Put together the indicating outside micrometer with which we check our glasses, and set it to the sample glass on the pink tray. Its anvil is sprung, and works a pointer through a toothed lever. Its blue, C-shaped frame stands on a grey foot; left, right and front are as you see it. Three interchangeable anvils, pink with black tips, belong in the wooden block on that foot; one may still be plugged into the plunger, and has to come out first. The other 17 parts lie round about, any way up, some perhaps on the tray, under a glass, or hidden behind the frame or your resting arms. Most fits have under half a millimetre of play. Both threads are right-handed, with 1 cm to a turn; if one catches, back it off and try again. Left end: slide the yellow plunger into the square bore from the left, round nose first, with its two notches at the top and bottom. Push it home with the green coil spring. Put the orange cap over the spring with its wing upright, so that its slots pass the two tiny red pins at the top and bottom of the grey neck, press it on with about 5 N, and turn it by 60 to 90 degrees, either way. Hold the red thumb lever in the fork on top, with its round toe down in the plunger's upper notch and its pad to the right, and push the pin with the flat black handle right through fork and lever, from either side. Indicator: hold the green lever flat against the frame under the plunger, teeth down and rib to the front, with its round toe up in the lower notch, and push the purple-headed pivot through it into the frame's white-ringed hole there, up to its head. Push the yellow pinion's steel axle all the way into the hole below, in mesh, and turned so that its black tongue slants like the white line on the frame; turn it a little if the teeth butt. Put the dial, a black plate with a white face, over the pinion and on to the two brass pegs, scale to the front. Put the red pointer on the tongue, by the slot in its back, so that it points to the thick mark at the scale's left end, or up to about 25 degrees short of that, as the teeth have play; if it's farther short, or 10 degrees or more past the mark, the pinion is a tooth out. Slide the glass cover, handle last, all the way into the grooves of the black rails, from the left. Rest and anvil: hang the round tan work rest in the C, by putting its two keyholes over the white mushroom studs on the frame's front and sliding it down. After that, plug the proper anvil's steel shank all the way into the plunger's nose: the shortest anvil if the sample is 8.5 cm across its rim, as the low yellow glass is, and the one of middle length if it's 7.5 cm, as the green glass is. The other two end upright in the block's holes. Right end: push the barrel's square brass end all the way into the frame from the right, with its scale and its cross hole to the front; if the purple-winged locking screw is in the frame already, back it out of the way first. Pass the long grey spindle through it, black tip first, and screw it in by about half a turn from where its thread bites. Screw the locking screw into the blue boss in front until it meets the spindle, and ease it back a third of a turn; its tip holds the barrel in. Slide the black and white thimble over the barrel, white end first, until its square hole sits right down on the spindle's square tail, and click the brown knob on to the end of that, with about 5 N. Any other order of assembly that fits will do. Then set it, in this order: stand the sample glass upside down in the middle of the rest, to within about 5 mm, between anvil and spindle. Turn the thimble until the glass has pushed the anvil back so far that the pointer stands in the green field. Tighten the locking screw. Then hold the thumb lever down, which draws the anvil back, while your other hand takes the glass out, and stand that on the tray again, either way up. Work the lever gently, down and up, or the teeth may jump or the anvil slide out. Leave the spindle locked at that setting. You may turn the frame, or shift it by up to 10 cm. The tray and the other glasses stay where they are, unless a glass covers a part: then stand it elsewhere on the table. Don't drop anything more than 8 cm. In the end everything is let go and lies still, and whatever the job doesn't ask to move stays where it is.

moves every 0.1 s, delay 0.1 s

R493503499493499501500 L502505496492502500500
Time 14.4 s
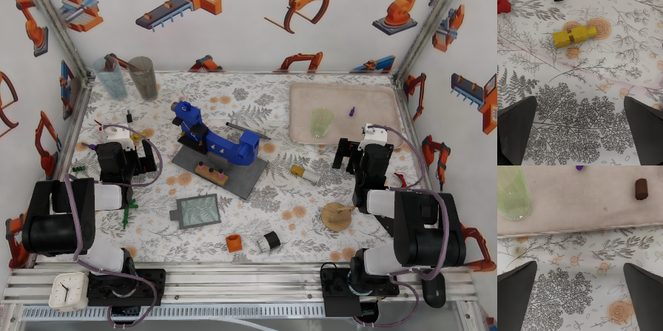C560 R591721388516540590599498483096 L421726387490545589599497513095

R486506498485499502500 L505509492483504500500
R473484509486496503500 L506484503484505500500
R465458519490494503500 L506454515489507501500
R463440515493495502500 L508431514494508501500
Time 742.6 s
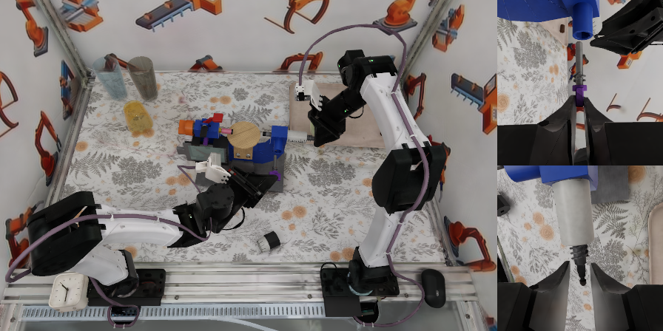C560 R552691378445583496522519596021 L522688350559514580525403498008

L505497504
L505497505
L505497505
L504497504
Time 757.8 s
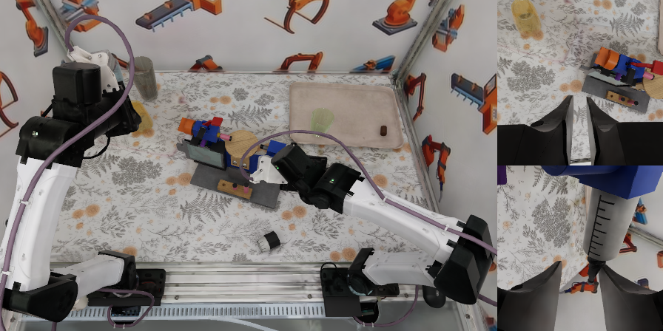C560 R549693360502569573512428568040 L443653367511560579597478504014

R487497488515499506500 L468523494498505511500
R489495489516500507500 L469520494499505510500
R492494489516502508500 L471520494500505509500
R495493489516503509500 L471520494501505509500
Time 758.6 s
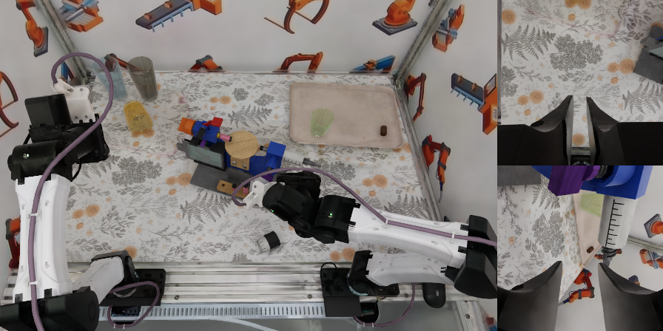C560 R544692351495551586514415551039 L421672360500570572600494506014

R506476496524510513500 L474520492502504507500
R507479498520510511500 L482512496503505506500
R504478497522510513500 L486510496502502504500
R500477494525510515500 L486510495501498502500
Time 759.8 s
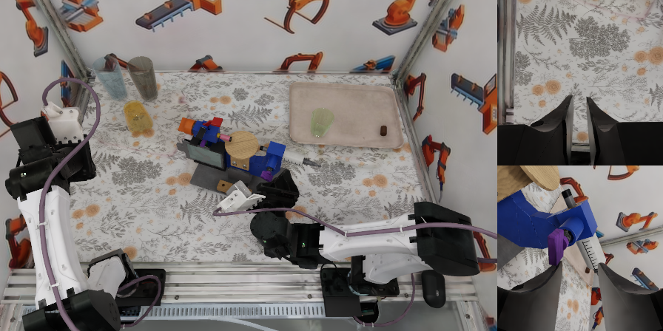C560 R527687351496507600546412508039 L411682354494572569599498510014

R505497511506510514500 L500497502
R506496509505509513500 L500497501
R508498506504508510500
R507501505504508508500
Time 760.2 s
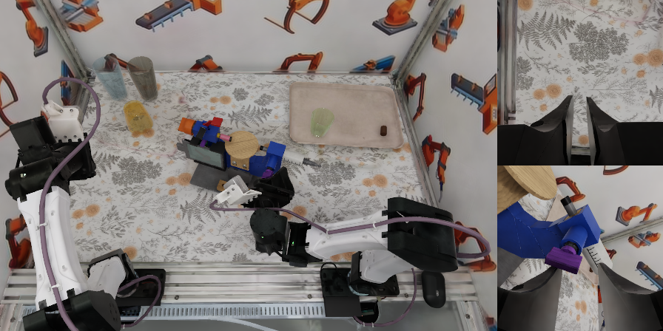C560 R525688354500504600553415503039 L412681354495571570600499508014

R507502505504508507500
R508502505503509506500
R511499503503508506500
R513496502502508506500
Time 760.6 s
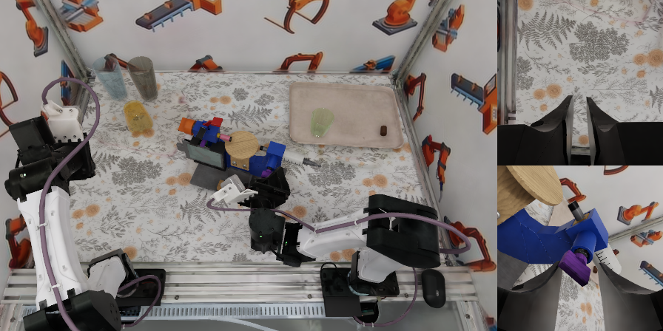C560 R524690355501502600555416501039 L411681354495571570600499509014

R513495501502507505500
R513496500502507504500
R513497500502507504500
R513498500501507504500
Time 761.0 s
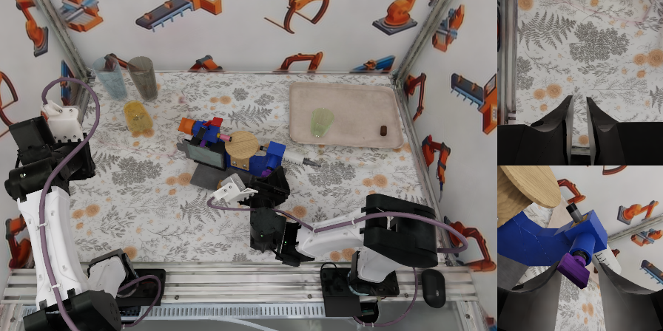C560 R524689356502500600557418499039 L411681354495571570600499509014

R512500500501506503500
R510500499500505501500
R506501499
R503501499
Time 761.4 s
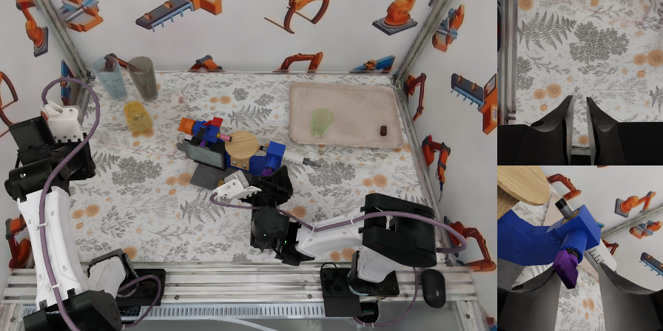C560 R526689356507500600559419496039 L411681354495571570600499509014

hold
hold
hold
hold
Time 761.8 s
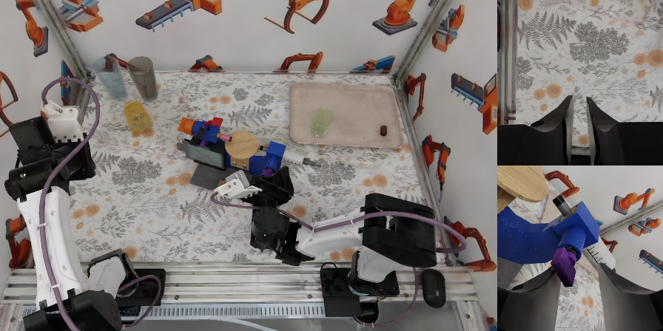C560 R527689355508500600559419495039 L411681354495571570600499509014

hold
R501500497500500500524 L510499504502499492535
R503500494500501500524 L520498509504498484535
R503500488500501499515 L529499513505498477521
R503499482500500498500 L535499516505498473500
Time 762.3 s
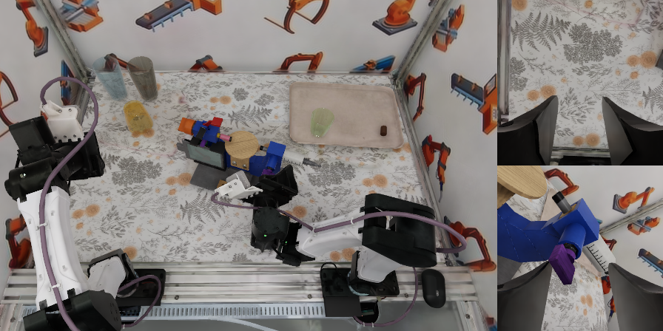C560 R528690355510500599557418494062 L414681355500569572599489510048

R504503475500495494500 L537501519505499471500
R506507471500490490500 L540504520504500469500
R509507475501488485488 L540508520503500468500
R507504481501488483488 L540509519503500467500
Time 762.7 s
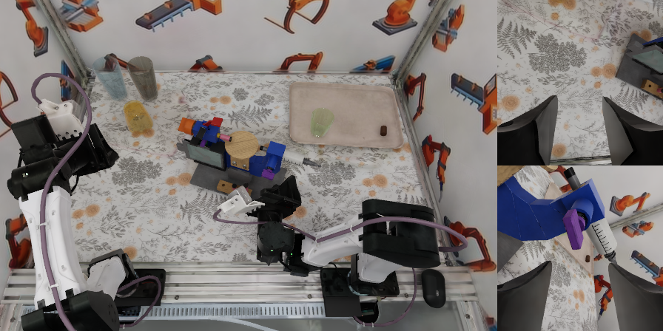C560 R530693348504500600548412498060 L422679359514563576594468510048

R500497491502488482492 L540507519503500467500
R492493498502488480500 L540505520504500468500
R482489504502486479500 L540502520505500468500
R476488508502485477500 L539500520505500468500
